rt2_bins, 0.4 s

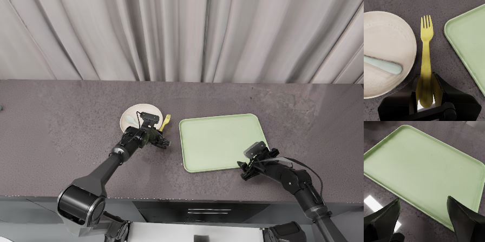R 243 -181 112, 62 38 -69, 63 -77 14, 71. L 342 173 69, 52 -17 -84, -32 -95 0, 18. Camera -125 47 878, 56 3 -83, 5 -100 0

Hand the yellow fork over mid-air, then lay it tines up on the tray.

0 139 159 126 123 146 171 92 112 118 130 128 127 69 219
